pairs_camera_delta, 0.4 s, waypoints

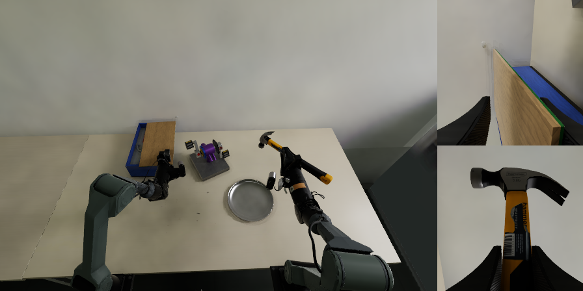R 237 26 777, -11 -77 63, 0 -63 -77, 25. L -233 46 996, -2 -61 79, 2 79 61, 41. Camera 895, 0 -64 -77

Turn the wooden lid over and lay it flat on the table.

R: grip=-25 | L: position x=+1 y=+7 z=+6 rotation rx=-1.6 ry=-0.4 rz=+0.4 grip=-1
